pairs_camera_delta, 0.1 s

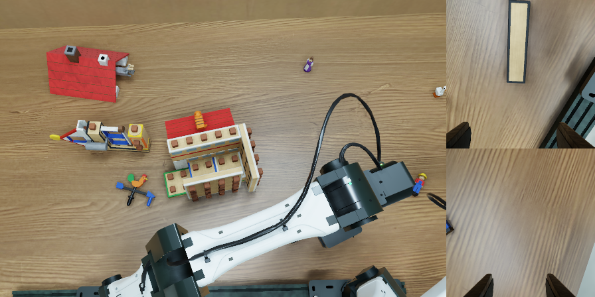R 478 168 712, 41 14 90, 38 87 -31, 33. L 186 131 707, 11 30 95, 43 85 -31, 51. Camera 906, 0 -34 -94

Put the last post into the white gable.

R: position x=+2 y=+4 z=+7 rotation rx=-0.7 ry=-1.3 rz=+2.1 grip=-1 | L: position x=+18 y=+20 z=+70 rotation rx=-0.2 ry=-4.2 rz=+4.1 grip=+1
